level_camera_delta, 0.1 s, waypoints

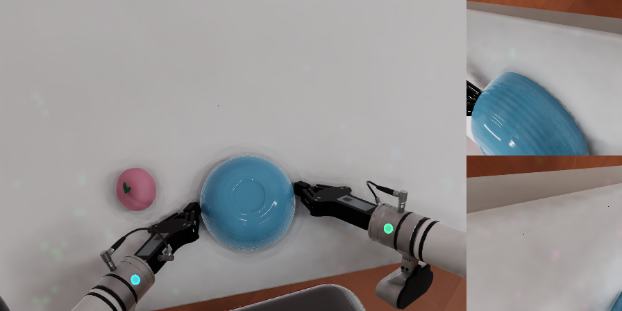R 103 1051 194, -74 53 42, -67 -65 -35, 0. L -60 1048 161, 50 53 68, -76 65 5, 0. Camera 1068, 0 97 23, 100 0 0

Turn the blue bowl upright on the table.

R495499497500499501500 L505499498500501499500
